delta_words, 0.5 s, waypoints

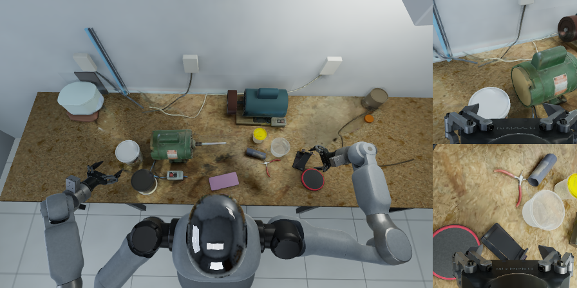R 496 1182 407, -33 91 25, -32 -35 88, 90. L -467 1049 332, 29 61 74, 93 1 -37, 102. Camera 1336, 0 92 38, 100 0 0

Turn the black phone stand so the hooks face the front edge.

R right 12 up 3 away 33 tipaway 1 ccw 28 tipright 19 close 1
